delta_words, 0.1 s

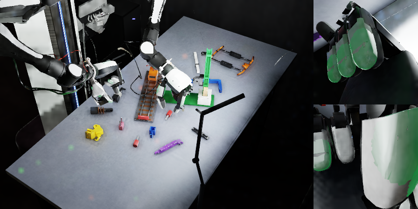R -167 946 1019, 6 100 1, -44 4 -90, 34, tips 34 101 73, 35 43 78, 22 75 8, 38 73 -4, 53 71 -16. L 48 1006 1009, -31 71 -63, 90 0 -44, 36, tips 27 -103 79, 26 -41 82, 19 -74 16, 36 -73 4, 52 -73 -7. Camera 1044, 0 70 71, 100 0 0

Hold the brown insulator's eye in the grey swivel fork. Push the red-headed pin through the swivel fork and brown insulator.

R left 26 down 1 near 1 tipnear 1 ccw 9 tipright 2 open 6t500499500i500500500 L right 0 close 3t500500500i500500500
